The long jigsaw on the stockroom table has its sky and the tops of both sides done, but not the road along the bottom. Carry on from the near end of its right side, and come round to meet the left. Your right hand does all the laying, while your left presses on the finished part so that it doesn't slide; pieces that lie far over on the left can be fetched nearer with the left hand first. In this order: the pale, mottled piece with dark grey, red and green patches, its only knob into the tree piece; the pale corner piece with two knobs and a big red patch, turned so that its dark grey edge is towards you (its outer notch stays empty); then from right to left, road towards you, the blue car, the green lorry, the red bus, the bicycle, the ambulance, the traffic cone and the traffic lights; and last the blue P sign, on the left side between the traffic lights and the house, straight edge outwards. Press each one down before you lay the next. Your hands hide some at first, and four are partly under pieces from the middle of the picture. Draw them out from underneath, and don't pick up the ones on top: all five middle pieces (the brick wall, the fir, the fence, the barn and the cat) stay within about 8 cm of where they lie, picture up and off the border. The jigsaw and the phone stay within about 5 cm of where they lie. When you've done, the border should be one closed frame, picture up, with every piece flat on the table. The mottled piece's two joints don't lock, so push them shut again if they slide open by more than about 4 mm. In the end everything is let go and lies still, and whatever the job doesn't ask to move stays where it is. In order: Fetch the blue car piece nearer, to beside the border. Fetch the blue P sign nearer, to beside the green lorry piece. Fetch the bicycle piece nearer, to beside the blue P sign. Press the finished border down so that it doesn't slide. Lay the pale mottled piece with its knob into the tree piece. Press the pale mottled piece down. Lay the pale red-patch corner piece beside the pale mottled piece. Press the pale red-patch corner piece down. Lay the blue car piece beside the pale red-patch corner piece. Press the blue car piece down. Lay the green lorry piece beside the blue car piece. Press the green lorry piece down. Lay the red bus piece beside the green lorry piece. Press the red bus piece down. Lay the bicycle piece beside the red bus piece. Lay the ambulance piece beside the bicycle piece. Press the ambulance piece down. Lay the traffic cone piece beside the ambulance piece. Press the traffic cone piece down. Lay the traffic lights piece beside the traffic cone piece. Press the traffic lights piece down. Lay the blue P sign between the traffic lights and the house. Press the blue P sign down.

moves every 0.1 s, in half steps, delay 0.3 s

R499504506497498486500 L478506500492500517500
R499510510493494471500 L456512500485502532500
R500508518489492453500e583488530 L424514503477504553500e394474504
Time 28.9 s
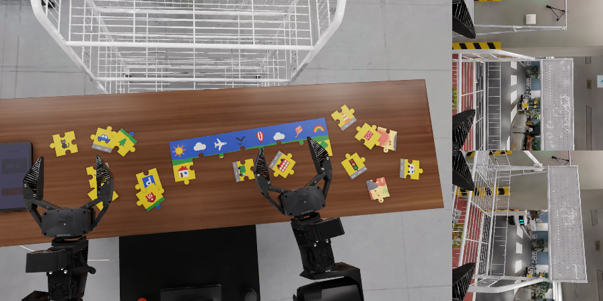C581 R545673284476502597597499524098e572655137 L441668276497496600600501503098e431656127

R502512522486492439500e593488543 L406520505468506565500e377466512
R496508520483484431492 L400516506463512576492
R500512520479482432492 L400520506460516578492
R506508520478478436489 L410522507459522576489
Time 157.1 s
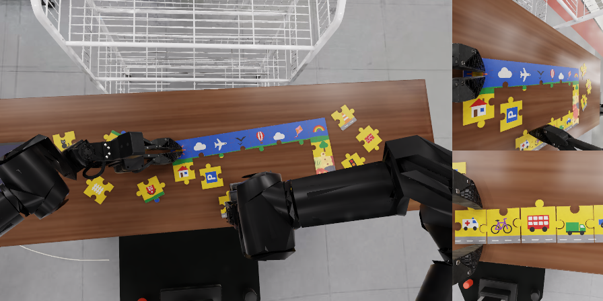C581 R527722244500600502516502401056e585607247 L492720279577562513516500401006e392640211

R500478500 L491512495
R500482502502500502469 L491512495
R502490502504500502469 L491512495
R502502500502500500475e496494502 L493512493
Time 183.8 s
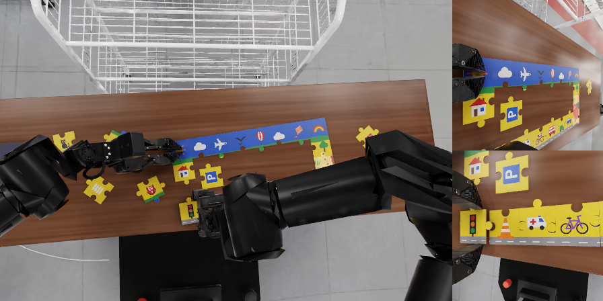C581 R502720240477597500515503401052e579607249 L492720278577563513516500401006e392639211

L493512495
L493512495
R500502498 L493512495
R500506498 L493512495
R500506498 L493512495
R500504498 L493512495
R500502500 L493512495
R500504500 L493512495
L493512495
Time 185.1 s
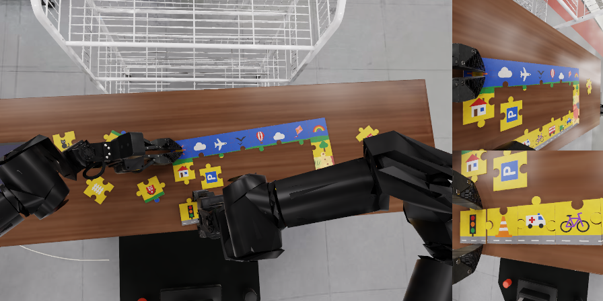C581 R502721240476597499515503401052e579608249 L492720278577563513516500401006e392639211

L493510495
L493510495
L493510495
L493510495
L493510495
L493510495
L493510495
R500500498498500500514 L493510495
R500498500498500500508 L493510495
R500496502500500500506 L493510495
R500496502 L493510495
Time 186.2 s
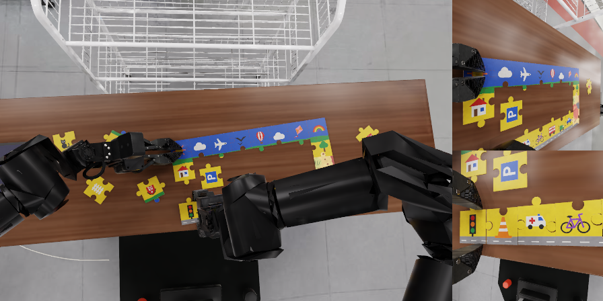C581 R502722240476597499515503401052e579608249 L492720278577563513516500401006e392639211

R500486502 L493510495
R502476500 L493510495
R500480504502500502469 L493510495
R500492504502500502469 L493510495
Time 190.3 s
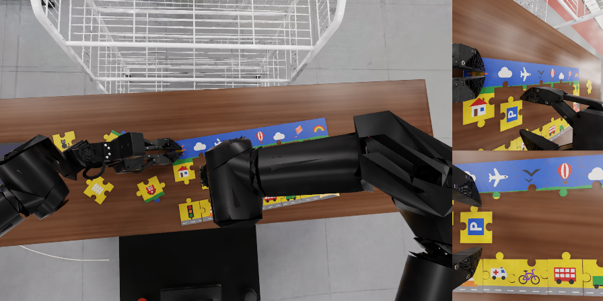C581 R514720262500600502516502401060e569599253 L492720278577563513516500401006e392639211

R500504498 L494508497
R500500498498500500493 L493508495
R500500498498500500493 L493508495
R500500502500502500489 L494510497
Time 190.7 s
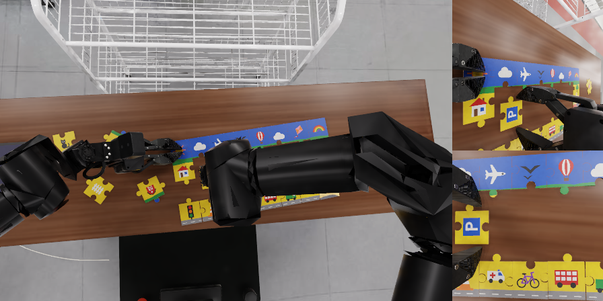C581 R514722262500600502516502401060e568601253 L492720278577563513516500401006e392639211

R502498502500502500492 L494510497
R502500500500500500487 L493510495
R502500500500500500490 L494510497
R504498500500500500492 L494510497
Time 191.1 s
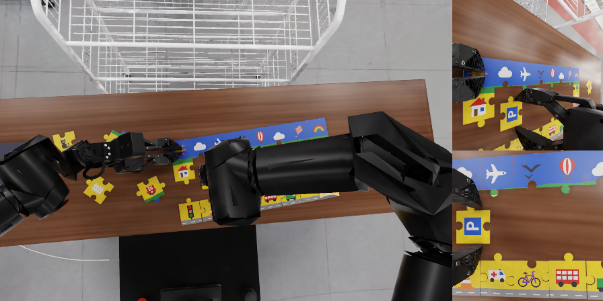C581 R514722262499600501516501401053e568601253 L492720278577563513516500401006e392639211

R504496498500500500493 L494510497
R502490498500500500493 L493510495
R500484500 L493510495
R500482502 L494510497
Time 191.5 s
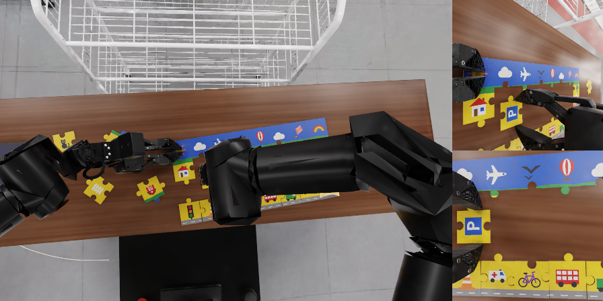C581 R514722262499600501516501401050e569600253 L492720278577563513516500401006e392639211

R502486502 L494510497
R502492500 L494508497
R502496498 L493508495
L493508495
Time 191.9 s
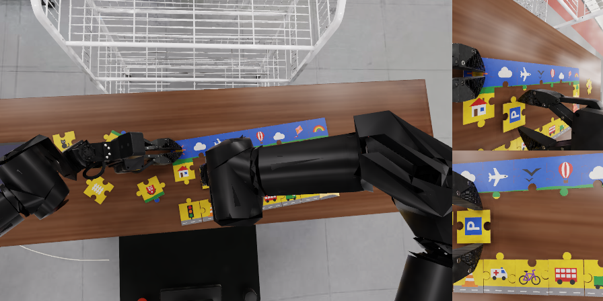C581 R514719262499600502516502401050e569599253 L492720278577563513516500401006e392639211

L494510497
L494510497
L494510497
L494510497
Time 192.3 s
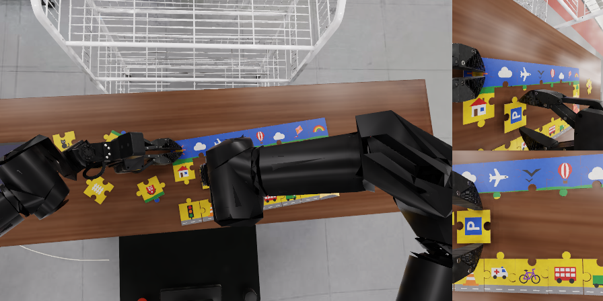C581 R514719262499600501516502401050e570599253 L492720278577563513516500401006e392639211

L494510497
R494488497502516500490 L494510497
R487476491502534500490 L494510497
R473484487502556502490 L494510497
R466496483504572502490 L494510497
R464504477502586504490 L494510497
R459506476503598506490 L494508497
R463506475502602504490 L494508497
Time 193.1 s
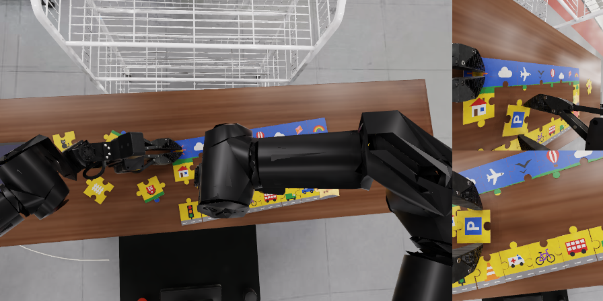C581 R511715259500600504486504401050e570604252 L492720278577563513516500401006e392639211

R467508471502600504490 L494508497
R467508467503588506490e536576462 L494508497
R468508463501580508490e528582459 L494508497
R470518465499562508490 L494508497
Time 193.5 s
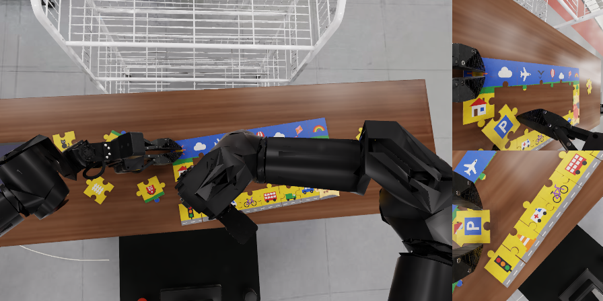C581 R503715256501600507425506434050e574615249 L492720278577563513516500401006e392639211

R477526472499544506490 L494508497
R488524485498522502490 L494510497
R495518490498506500490 L494510497
R498508500 L494510497
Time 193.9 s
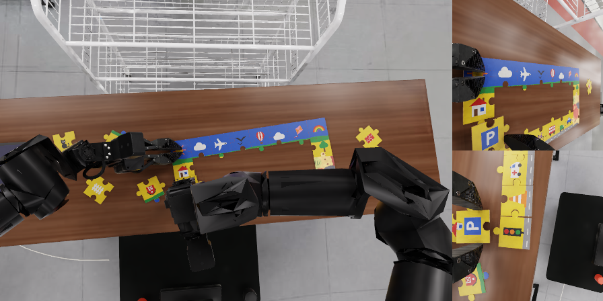C581 R497717251501600509402503480050e579627242 L492720278577563513516500401006e392639211

R498504500 L494508497
L494510497
L494510497
L494510497
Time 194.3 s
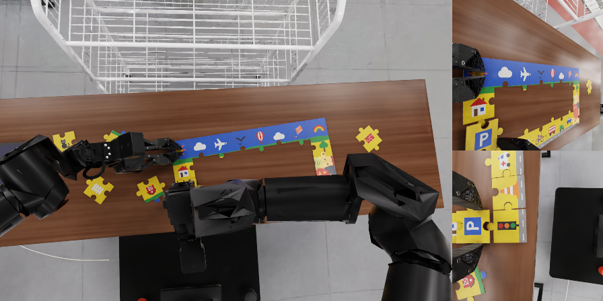C581 R496720250501600508401502486050e578631241 L492720278577563513516500401006e392639211

L494510497
L494510497
L494510497
R502502498 L494510497
R502504496 L494510497
R502504496 L494510497
R500504498 L494510497
L494510497
R500502500 L494510497
R500502500 L494510497
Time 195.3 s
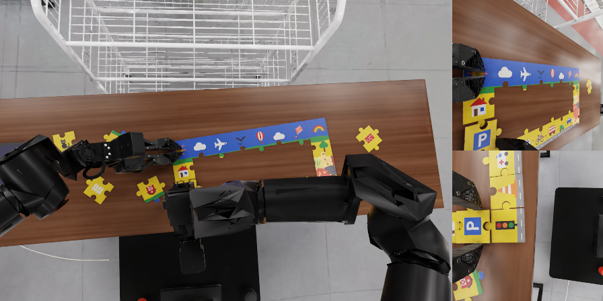C581 R496720249501600508401502486050e578631241 L492720278577563513516500401006e392639211

R500504498 L494510497
R500504498 L494510497
L494510497
L494510497
L494510497
L494510497
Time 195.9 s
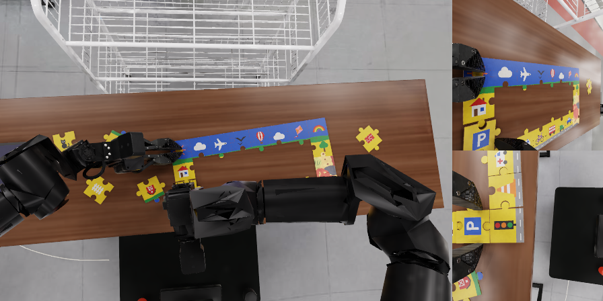C581 R496721249501600508401502486050e578631241 L492720278577563513516500401006e392639211

L494510497
L494510497
L494510497
L494510497
L494510497
R500500502 L494510497
R498500504 L494510497
L494510497
L494510497
L494510497
L494510497
L494510497
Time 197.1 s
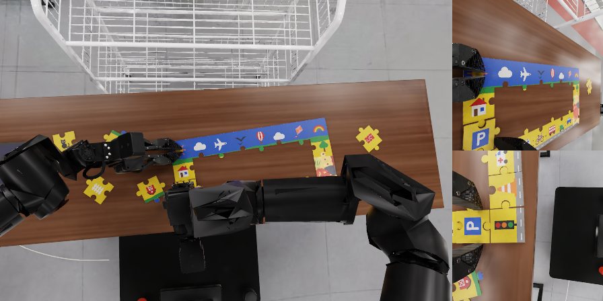C581 R496721250501600508401502487050e578631241 L492720278577563513516500401006e392639211

L494510497
L494510497
L494510497
R500498500500498500514 L494510497
R500500500500498500508 L494510497
R500500502500500502506 L494510497
L494510497
L494510497
L494510497
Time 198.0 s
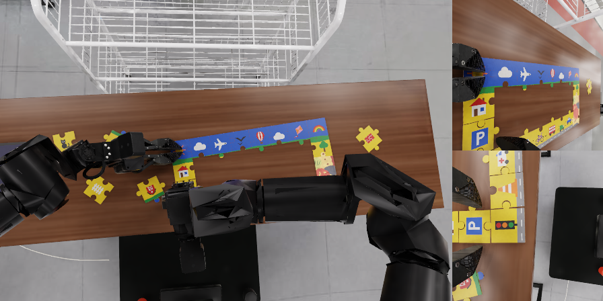C581 R496721250501600508401502486057e578631241 L492720278577563513516500401006e392639211

R500498498 L494510497
R500498500 L494510497
R502488500 L494510497
R502478500 L494510497
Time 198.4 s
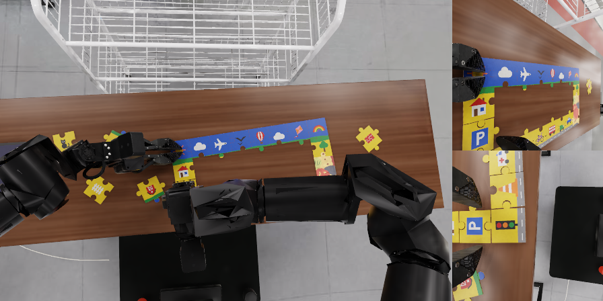C581 R496721250500600508401501486057e578631241 L492720278577563513516500401006e392639211

R496482520492500497471 L494510497
R492494541481500494471 L494510497
R494502543489502495476 L494510497
R498510522500502498491 L494510497
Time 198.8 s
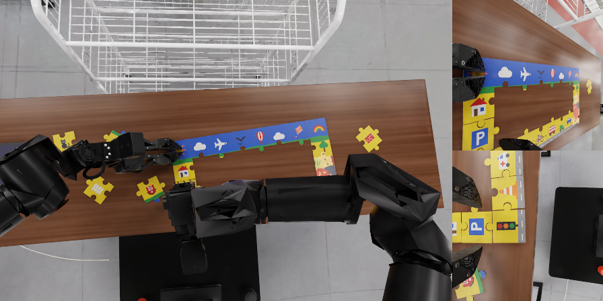C581 R496719249501600506401502485055e578630241 L492720278577563513516500401006e392639211

R498512500 L494510497
R500510496 L494510497
R500506498 L494510497
R500504498 L494510497
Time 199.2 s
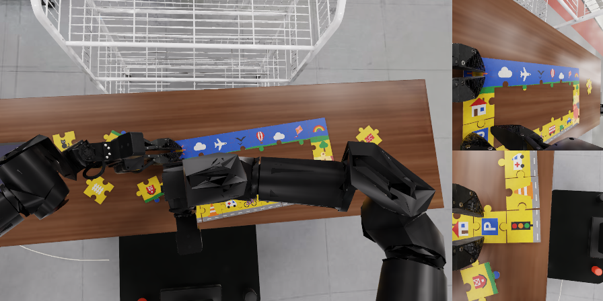C581 R496719255503600501401503486029e574628244 L492720278577563513516500401006e392639211

L494510497
L494510497
L494510497
L494510497
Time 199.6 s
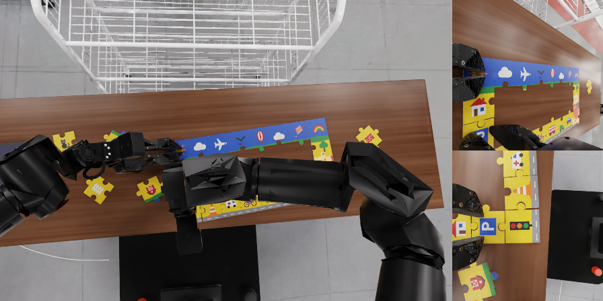C581 R496720255503600501401503486029e574628244 L492720278577563513516500401006e392639211

L494510497
L494510497
R500488498 L492498497
R500476500 L492486497
R519472504500500500507 L483470494498500502517
R537474508500502500507 L477458492500500500517
R569472509500502500514 L463436490502500498533
R587464509500500500511 L452420483502502498525
R606458514500500500516 L446412483502502500536
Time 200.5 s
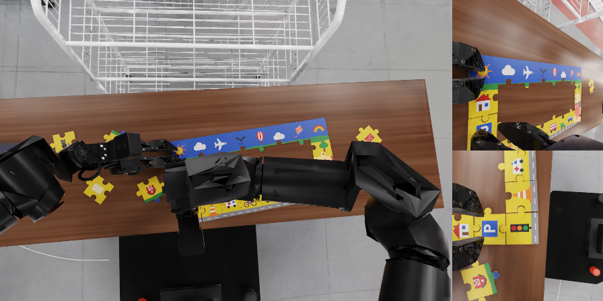C581 R498717255503600500401503486032e577626243 L489717277576564512517499401013e389637210

R612452513502500500511 L450410483502500500525
R618450516502502500515e595462446 L461428488502500498517
R616450513500502502511e588462439 L473444491502502498507
R618454512500502500507 L489468495e487474493
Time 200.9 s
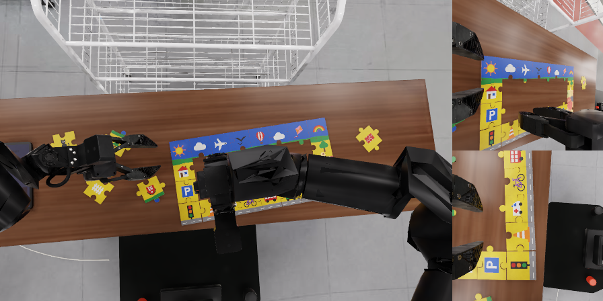C581 R516711256504600499401504485047e592620239 L478704273576565512517498401049e380628204

R618454514 L498482502e494484501
R608456515 L502494500
R600458514 L502496500
R576468513 L502496502
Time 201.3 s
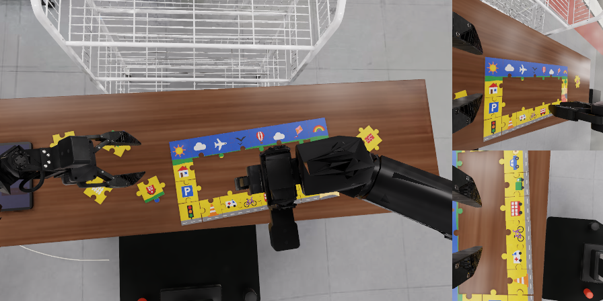C581 R540702258504600499401504485059e609612227 L473695271576564511516498401060e375621200

R557474512 L502494502
R529486505 L502496502
R511492505
hold
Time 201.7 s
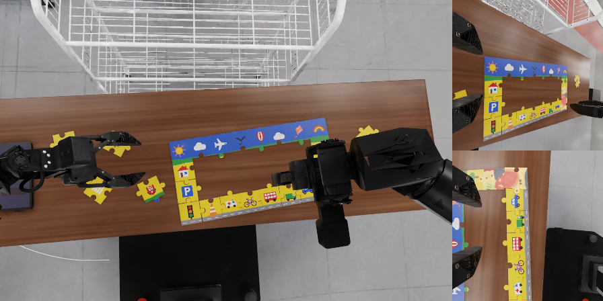C581 R558695260504600499401504485059e617605218 L473695271576564511516499401060e375621200

hold
hold
hold
hold
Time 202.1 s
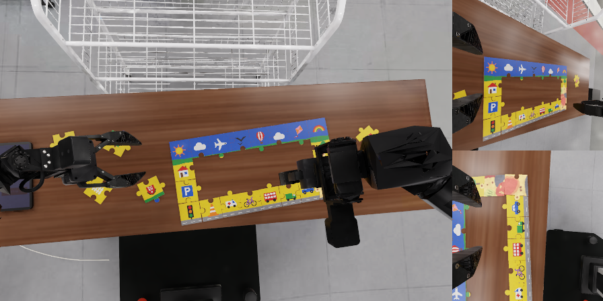C581 R560694261504600499401504486059e618604217 L473695271576564511516499401060e375621200

hold
hold
hold
hold
